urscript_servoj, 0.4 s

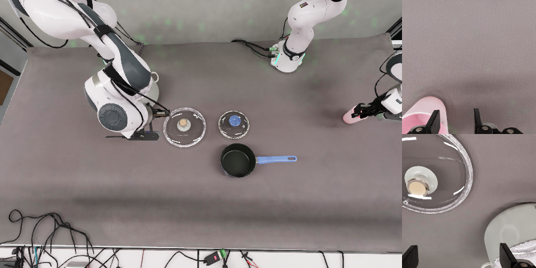R joints 12 24 20 -91 7 90 33, 444 -196 242, -48 1 -88, -1 -100 0, 87. L joints 21 4 9 -137 -5 137 39, 421 752 128, -4 -9 -100, -10 -99 9, 40. Camera 801 34 935, -35 -4 -94, 0 100 -4
servoj([0.2148, 0.4255, 0.3565, -1.5952, 0.1203, 1.5744, 0.5747]) # right
rq_move(5) # right
servoj([0.3579, 0.0677, 0.1597, -2.3902, -0.0950, 2.3957, 0.6887]) # left
rq_move(141) # left

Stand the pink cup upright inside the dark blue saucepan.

rq_move(6) # right
servoj([0.4497, 0.1065, 0.2367, -2.3372, -0.1501, 2.3747, 0.8147]) # left
